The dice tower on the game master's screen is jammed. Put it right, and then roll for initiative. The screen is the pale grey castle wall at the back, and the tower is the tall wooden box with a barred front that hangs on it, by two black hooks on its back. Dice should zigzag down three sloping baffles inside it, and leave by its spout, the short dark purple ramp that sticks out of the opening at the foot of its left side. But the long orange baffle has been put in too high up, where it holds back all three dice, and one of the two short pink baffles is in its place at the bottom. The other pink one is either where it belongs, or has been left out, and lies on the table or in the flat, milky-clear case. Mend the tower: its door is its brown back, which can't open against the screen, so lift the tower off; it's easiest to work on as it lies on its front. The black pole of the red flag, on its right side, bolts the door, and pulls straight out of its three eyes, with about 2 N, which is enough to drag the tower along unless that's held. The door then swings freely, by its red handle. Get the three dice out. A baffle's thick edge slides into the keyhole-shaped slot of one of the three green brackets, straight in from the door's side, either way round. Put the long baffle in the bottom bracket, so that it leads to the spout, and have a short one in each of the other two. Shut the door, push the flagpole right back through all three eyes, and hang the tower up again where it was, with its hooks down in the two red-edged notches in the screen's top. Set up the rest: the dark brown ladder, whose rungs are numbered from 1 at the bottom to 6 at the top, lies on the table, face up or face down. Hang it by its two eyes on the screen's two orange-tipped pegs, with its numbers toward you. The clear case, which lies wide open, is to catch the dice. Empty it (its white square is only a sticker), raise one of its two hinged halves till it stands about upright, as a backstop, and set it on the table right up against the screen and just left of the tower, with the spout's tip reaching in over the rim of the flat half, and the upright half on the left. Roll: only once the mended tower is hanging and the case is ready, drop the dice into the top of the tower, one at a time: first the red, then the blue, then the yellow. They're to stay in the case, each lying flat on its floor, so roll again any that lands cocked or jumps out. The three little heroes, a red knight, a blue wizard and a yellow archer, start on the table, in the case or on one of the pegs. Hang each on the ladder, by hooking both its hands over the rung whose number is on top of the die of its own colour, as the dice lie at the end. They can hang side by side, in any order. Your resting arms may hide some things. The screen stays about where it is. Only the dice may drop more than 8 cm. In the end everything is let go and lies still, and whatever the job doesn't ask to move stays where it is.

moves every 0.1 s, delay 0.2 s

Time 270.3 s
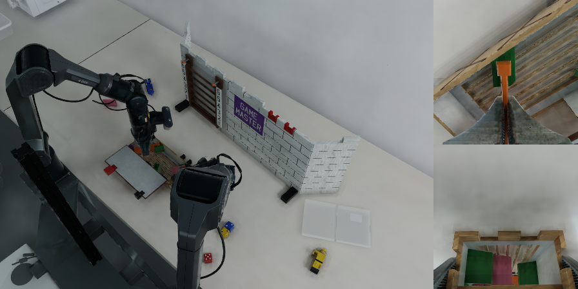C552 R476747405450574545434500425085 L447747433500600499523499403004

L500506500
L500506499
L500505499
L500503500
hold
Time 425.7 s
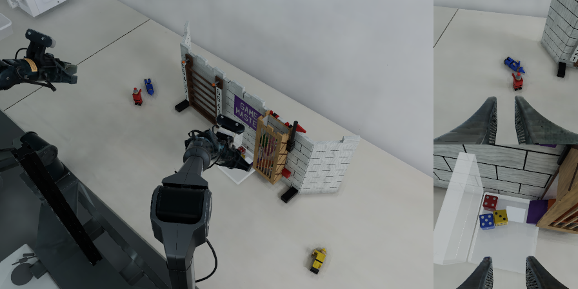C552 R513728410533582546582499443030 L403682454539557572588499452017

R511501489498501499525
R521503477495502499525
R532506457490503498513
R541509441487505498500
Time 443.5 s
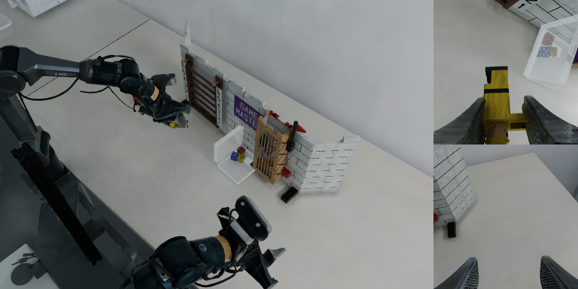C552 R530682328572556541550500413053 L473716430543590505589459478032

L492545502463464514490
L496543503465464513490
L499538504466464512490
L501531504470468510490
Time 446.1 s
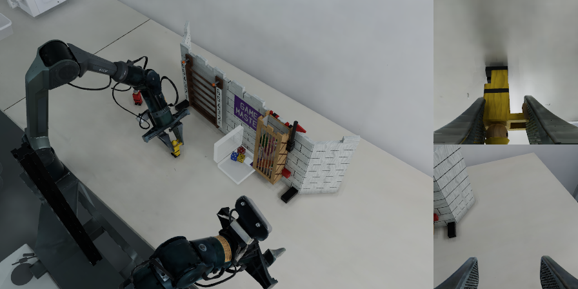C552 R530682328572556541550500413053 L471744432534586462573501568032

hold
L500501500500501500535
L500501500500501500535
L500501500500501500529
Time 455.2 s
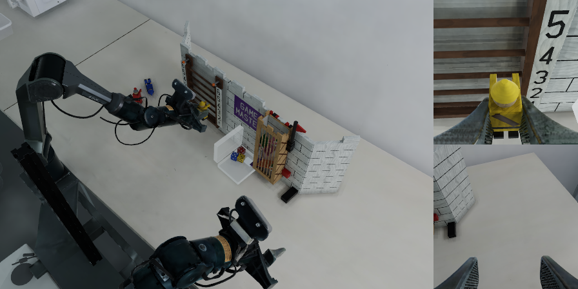C552 R530682328572556541550500413053 L493723452565549558567498426022

L502500502
hold
hold
hold
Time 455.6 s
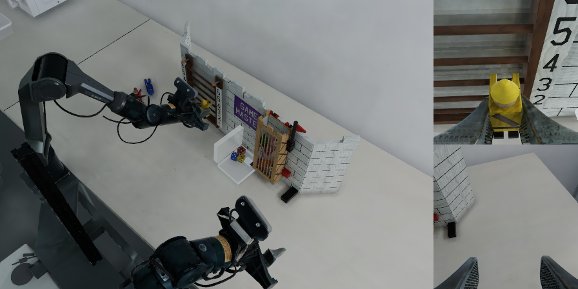C552 R530682328572556541550500413053 L494724454565549558567499426022

L502500502
L505500504
L507499506
L507499507
L506502506
L504505504
L503509502
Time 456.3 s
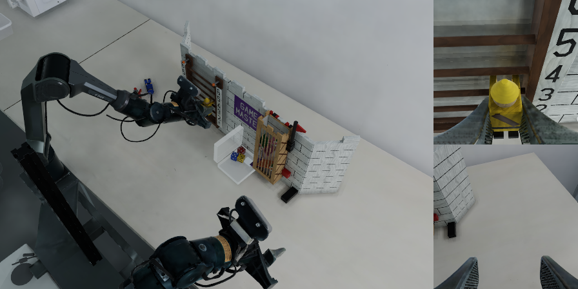C552 R530682328572556541550500413053 L496724456565549558567499426022

L502510501
L501506501
L500502501
hold
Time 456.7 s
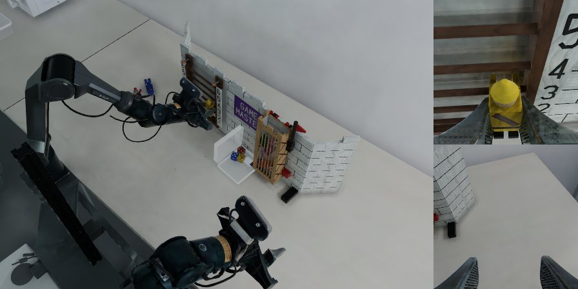C552 R530682328572556541550500413053 L497727456565550557566500425022

L499499501
L499499501
L499499502
L499499502
L499499501
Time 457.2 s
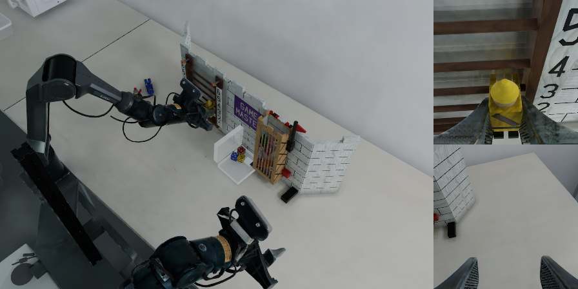C552 R530682328572556541550500413053 L497727456565550557566499425022

hold
hold
hold
hold
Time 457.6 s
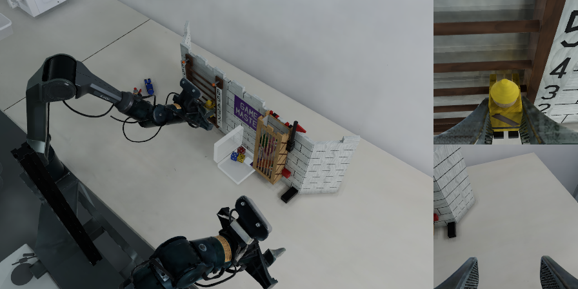C552 R530682328572556541550500413053 L497727456565549557566499425022

hold
L499501500501499500514
L499501500501500500512
L499501500500500500510
L499502499
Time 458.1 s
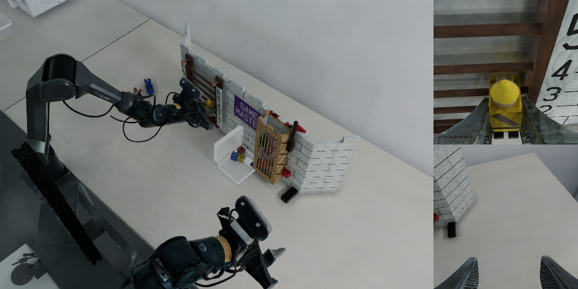C552 R530682328572556541550500413053 L497726457565548559567499426032

L500502498
L500502498
L495498492
L489493485
L477486479500500501523
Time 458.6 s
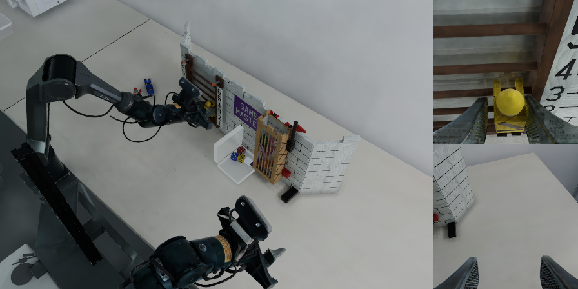C552 R530682328572556541550500413053 L496727457565549559567499426032

L467479477500498500523
L453493502500489500512
L444510527499482500500
L436522543499477500500
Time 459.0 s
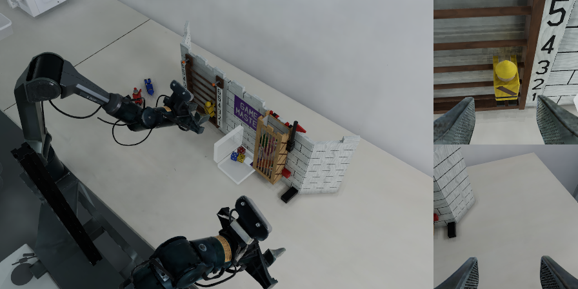C552 R530682328572556541550500413053 L487723450563550559568500427054

L432524547499474499500
L430520544501475498500
L429518540501475498500
L430515533502477498500
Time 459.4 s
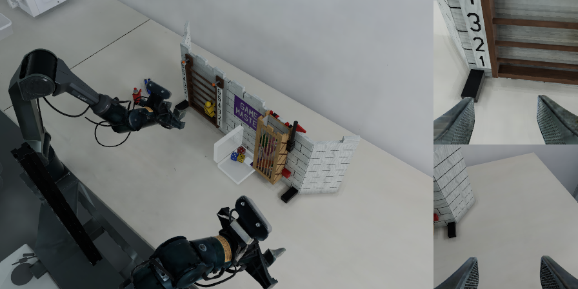C552 R530682328572556541550500413053 L465733463545553572585501447054

L432513528502479498500
L440510521503482498500
L449507516503485498500
L462504511502489498500
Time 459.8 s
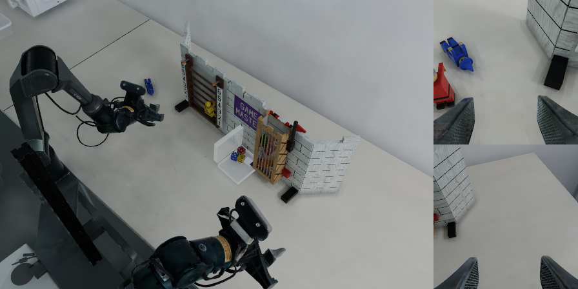C552 R530682328572556541550500413053 L442738472527552581595500468054

L471502509502491499500
L484500506502495499500
L492499504502497499500
L496499503
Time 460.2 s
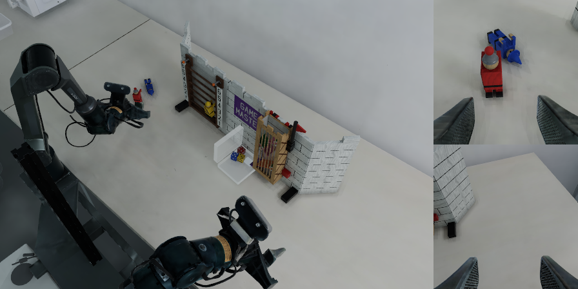C552 R530682328572556541550500413053 L432739475519551584598499478054

L497499502
L497499502
L497499502
L497499502
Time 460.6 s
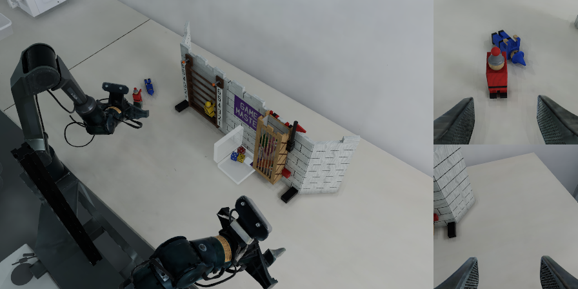C552 R530682328572556541550500413053 L432739475519550584598498478054

L497500501
hold
hold
hold
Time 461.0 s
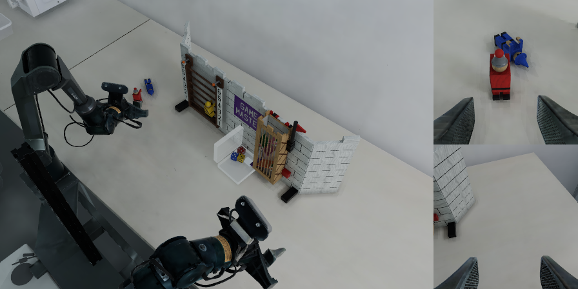C552 R530682328572556541550500413053 L431739476519549585598499479054

hold
L502505512
L503511525501499501500
L507514531
L511513532
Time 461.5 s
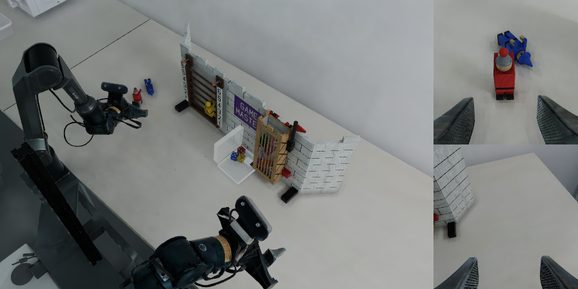C552 R530682328572556541550500413053 L430741478516550585598501481054

L511510527
L510507522
L509503514
L507500508
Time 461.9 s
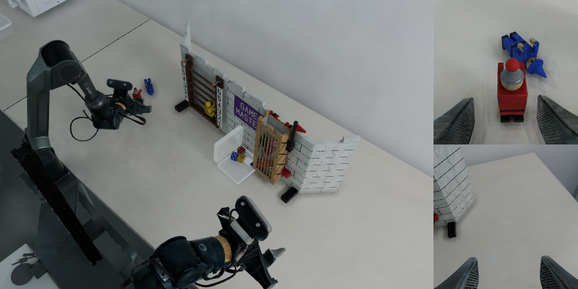C552 R530682328572556541550500413053 L432746487516550585598501481054

L506498504
L505497502
L505497502
L505497502
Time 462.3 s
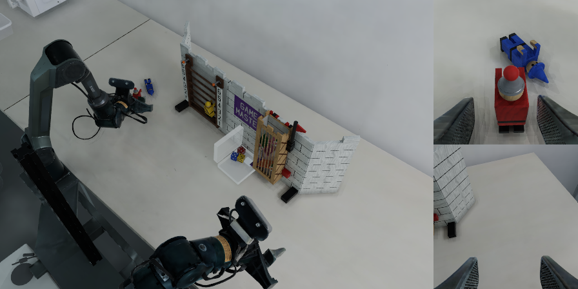C552 R530682328572556541550500413053 L432747489516550585598501480054

L504497502
L503498501
L502499500
hold
hold
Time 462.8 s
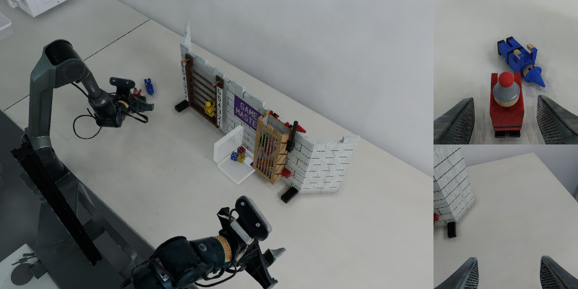C552 R530682328572556541550500413053 L433747489517549585598500480054

hold
L500499500500500500460
L500499500500500500460
L500500500500500500460
L500500500500500500478
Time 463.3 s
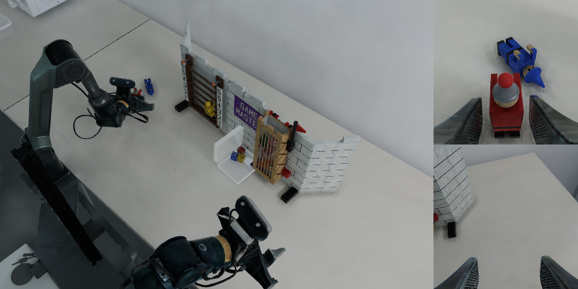C552 R530682328572556541550500413053 L433747489517549585598500480022

L500500500500500500480
L500500500500500500480
L500500500500500500480
L503485499
L506470497500502500490
L530464487499510501490
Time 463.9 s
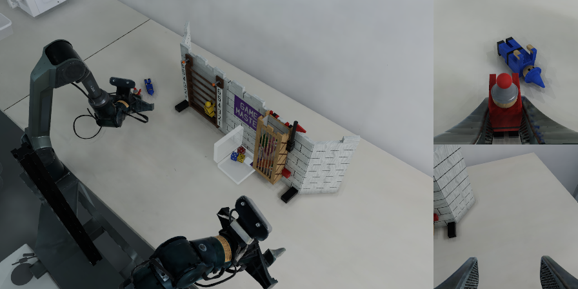C552 R530682328572556541550500413053 L433746489517549585598500480021

L551468476498517503490
L567472464498523503490
L570473457498525503490
L567472451498525502490
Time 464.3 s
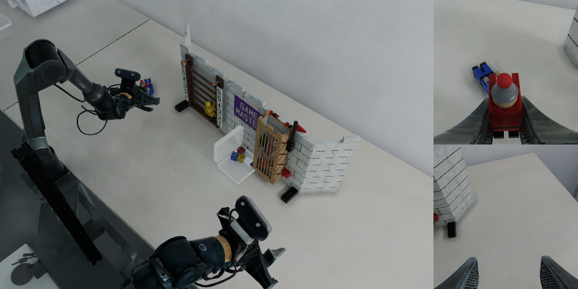C552 R530682328572556541550500413053 L447733484529548583594501467021

L563471448498526501490
L556470446498525500490
L551471446498524500490
L544476457499520500490
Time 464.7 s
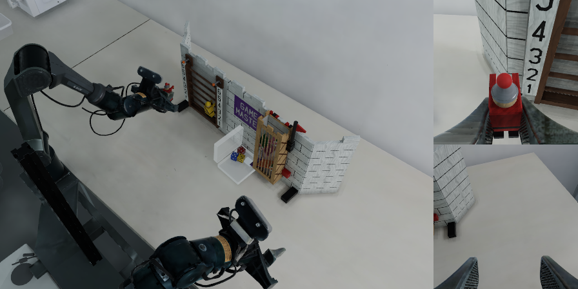C552 R530682328572556541550500413053 L468724469550549571581501442021

L538481469499517500490
L528490488499510500490
L521496501499505500490
L512502503
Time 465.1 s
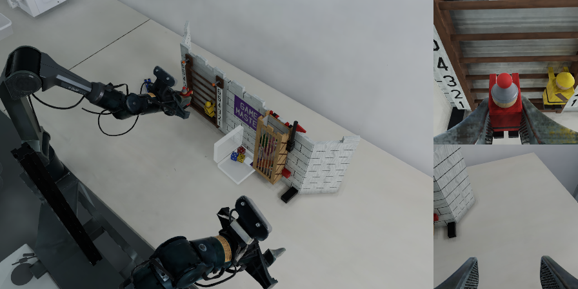C552 R530682328572556541550500413053 L481716459563548561569500428021

L506505502
L502505499
L502504498
L502504498
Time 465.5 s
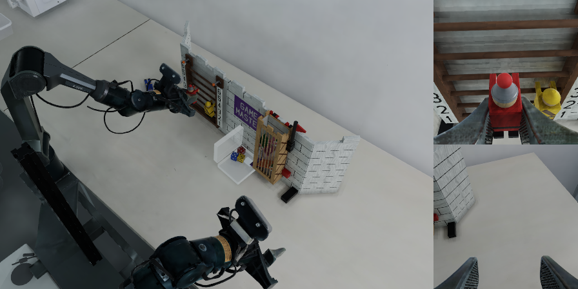C552 R530682328572556541550500413053 L484716460564548560569499427021

L502504498
L501504499
L501502500
hold
hold
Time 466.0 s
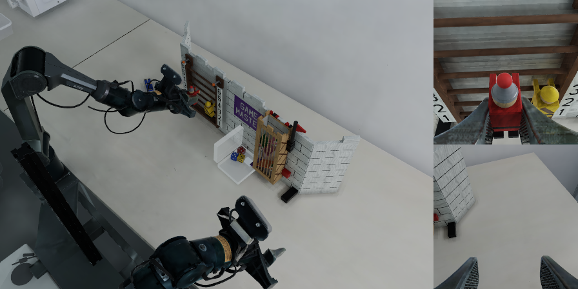C552 R530682328572556541550500413053 L485717460564549559568499427021

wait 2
L503499503500499500490
L506499506500498500490
L505499505
L502500503
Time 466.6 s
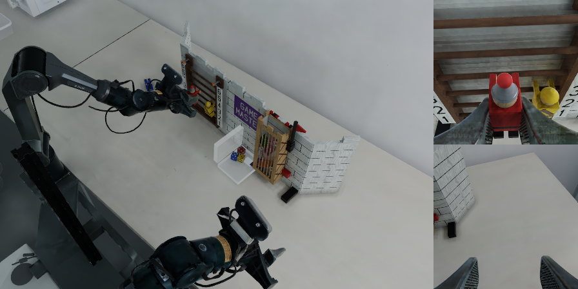C552 R530682328572556541550500413053 L486716460564549559568500426021

hold
hold
hold
L501500503
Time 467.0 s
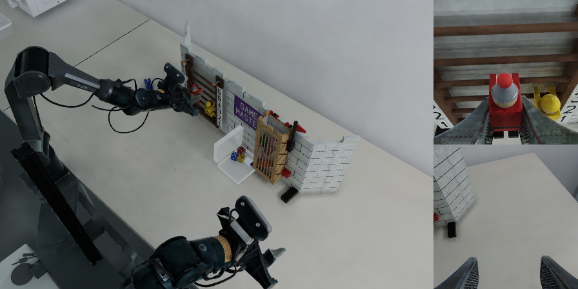C552 R530682328572556541550500413053 L486716461563549560568500427021

L503500505
L505500507
L507501507
L506503505
L505506504
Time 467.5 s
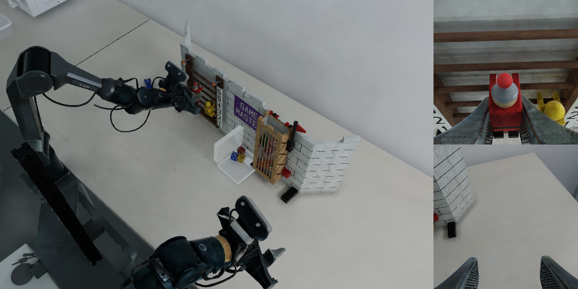C552 R530682328572556541550500413053 L488716463563549560569500428022

L503508502
L502509501
L501506500
L500503499
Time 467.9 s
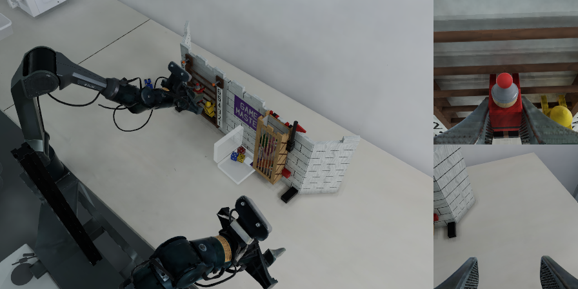C552 R530682328572556541550500413053 L489719464563550560569500428022

L499502500
L498502500
L498502500
L498502500
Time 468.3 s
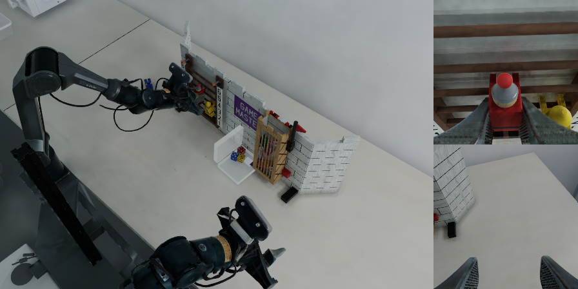C552 R530682328572556541550500413053 L490719464563549560569500427022

L498502500
L498501500
hold
hold
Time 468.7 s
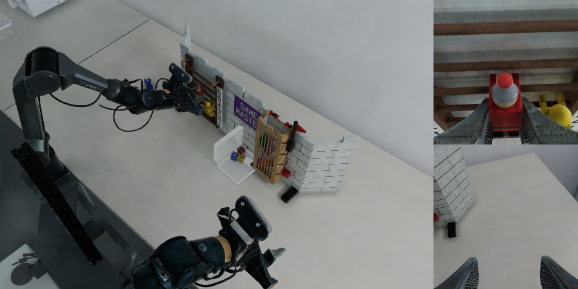C552 R530682328572556541550500413053 L489719464563550559569499427022

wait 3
L500499500500500500514
L500499500500500500512
L500499500500500500510
hold
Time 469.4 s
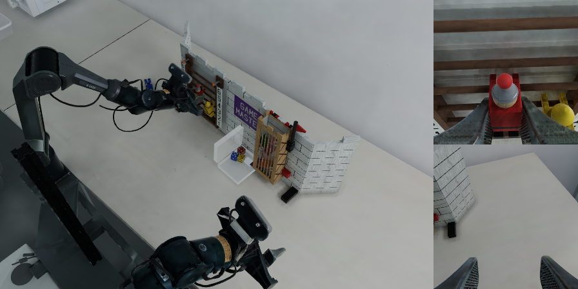C552 R530682328572556541550500413054 L489720464563550560569500427032

hold
hold
L495496493
L490491487
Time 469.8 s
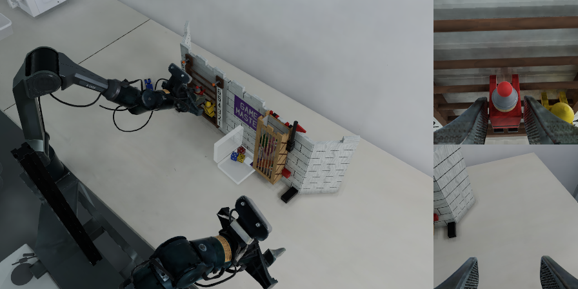C552 R530682328572556541550500413054 L489720464563550560569500428032

L481483480501503501523
L475477474503506503523
L476482487509517511512
L481490502514527518500
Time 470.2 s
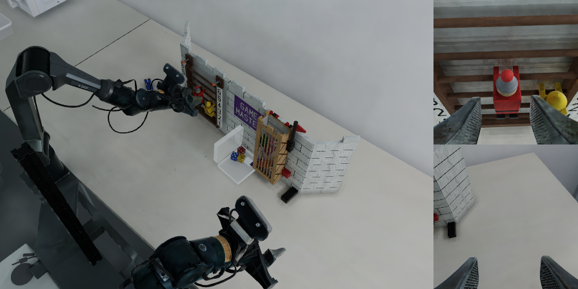C552 R530682328572556541550500413054 L483715460563550559568501427053

L481501510517534524500
L478507510519537527500
L471514505518539529500
L466519502517540530500
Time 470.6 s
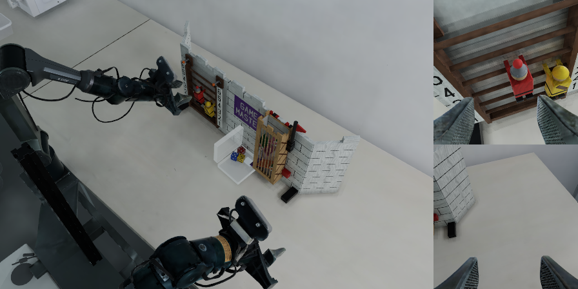C552 R530682328572556541550500413054 L476713463568555548540527412054

L466522500515540530500
L469523499514540530500
L472526501512539531500
L474528506512538533500
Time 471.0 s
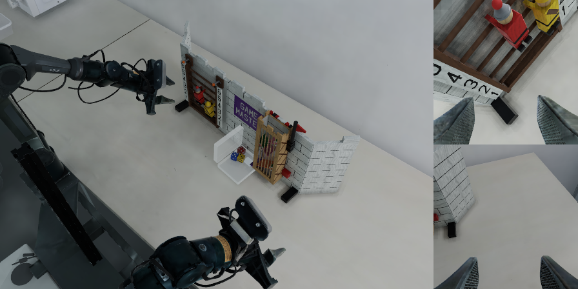C552 R530682328572556541550500413054 L465719464564570531489548413054

L474534513511535536500
L473537518511532538500
L472537529512528541500
L472535538514524543500
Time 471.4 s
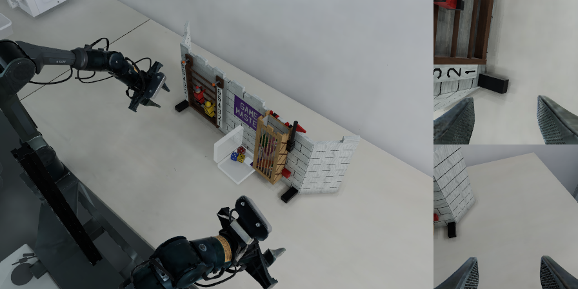C552 R530682328572556541550500413054 L458728468545587520440546434054

L471527549517518542500
L470520555519515541500
L474510553518510535500
L478503548517507529500
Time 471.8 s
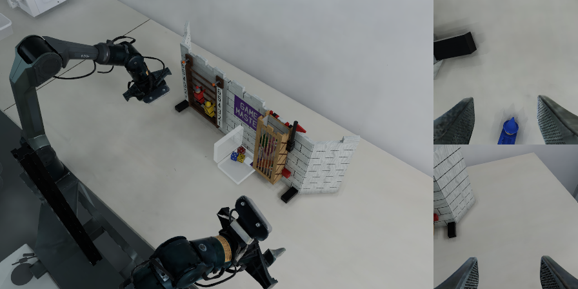C552 R530682328572556541550500413054 L449738484509595530411522459054

L484499536514504522500
L489497527511503516500
L493497515507502510500
L495498507503500506500
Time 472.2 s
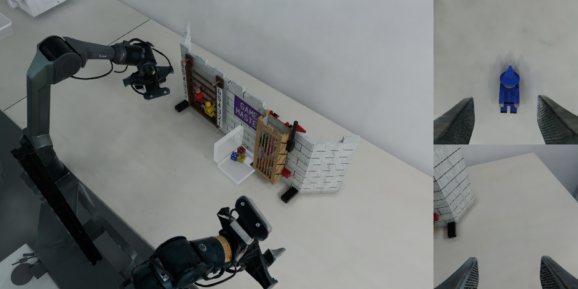C552 R530682328572556541550500413054 L445739497489589545405504469054

L497500502501499504500
L497500500500499503500
L497501499
L497500499
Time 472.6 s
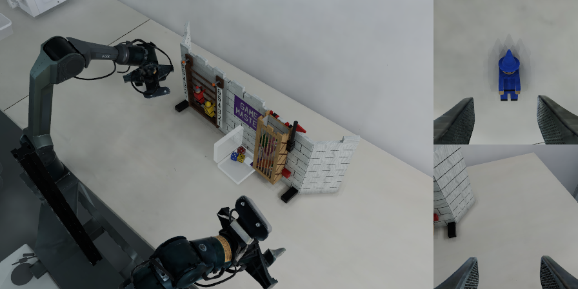C552 R530682328572556541550500413054 L444738499487587548405502470054

L498500500
hold
hold
hold
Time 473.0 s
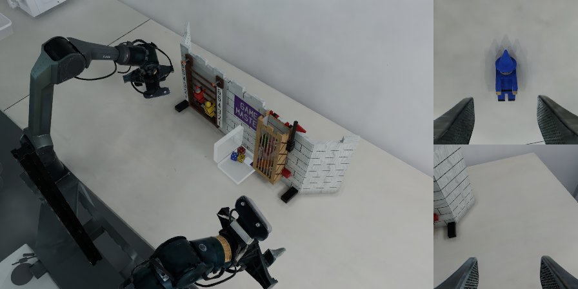C552 R530682328572556541550500413054 L444738499485587547405500469054

hold
L497511506
L494523511
L493530515
L493531517
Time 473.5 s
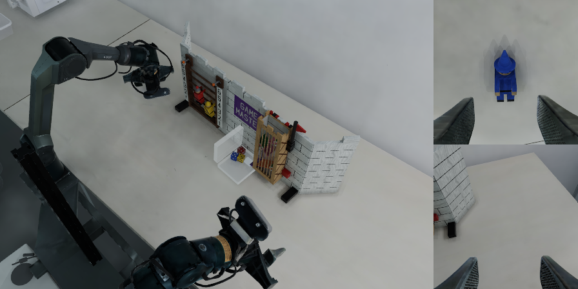C552 R530682328572556541550500413054 L443740500484586547405499469054

L494526514
L495522511
L497513507
L498507504
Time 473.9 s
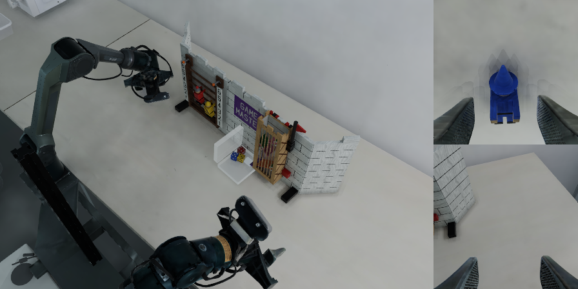C552 R530682328572556541550500413054 L441749504484586547405499469054

L499503502
L499502502
L498502501
L498502501
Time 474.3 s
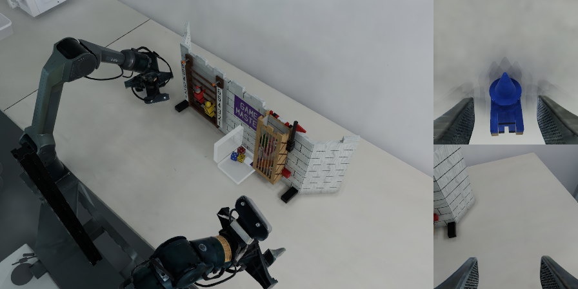C552 R530682328572556541550500413054 L441750505484586548405499470054

L499502500
hold
hold
hold
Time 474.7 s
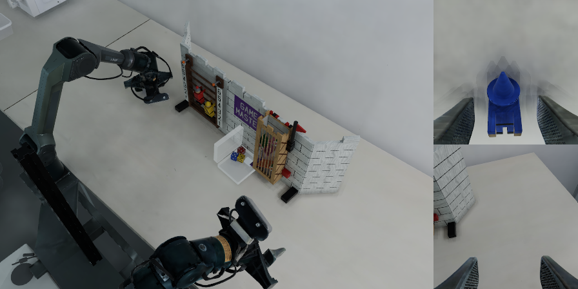C552 R530682328572556541550500413054 L441751505485587548405500469054

L499500500499500500460
L500500500499500500460
L500500500499500500460
L501500500499500500478
